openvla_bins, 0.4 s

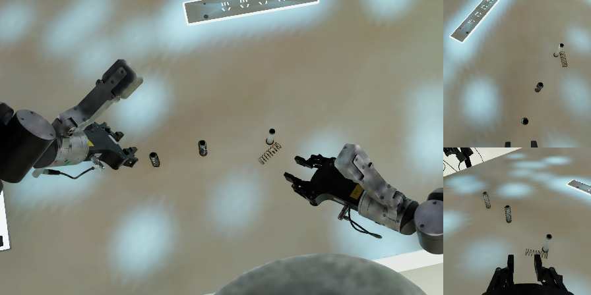R 137 41 1011, -75 -33 57, 55 -79 27, 30. L -171 -5 968, 37 -2 93, 67 70 -25, 29. Camera 1079, 0 -33 -94

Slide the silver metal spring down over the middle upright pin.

128 128 128 128 128 128 113 127 128 128 128 128 127 109
